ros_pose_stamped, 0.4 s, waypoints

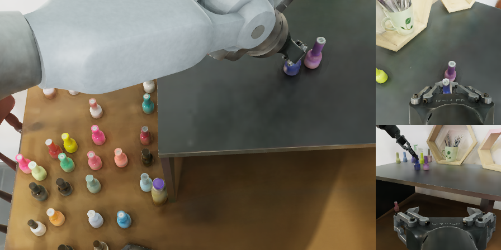R 297 -469 299, 89 36 -28, 38 -93 1, 102. L 561 -236 364, 37 -52 -77, -81 -59 0, 16. Camera 92 -15 986, 46 -2 -89, -5 -100 0
right_pose: {position: {x: 0.2970, y: -0.4693, z: 0.2988}, orientation: {x: -0.785, y: -0.157, z: -0.589, w: 0.110}}
right_gripper: {position: 0.1018}
left_pose: {position: {x: 0.5613, y: -0.2361, z: 0.3639}, orientation: {x: 0.839, y: -0.426, z: 0.302, w: 0.155}}
left_gripper: {position: 0.0161}

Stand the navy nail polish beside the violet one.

left_pose: {position: {x: 0.5626, y: -0.2357, z: 0.3638}, orientation: {x: 0.839, y: -0.426, z: 0.302, w: 0.155}}
left_gripper: {position: 0.0325}
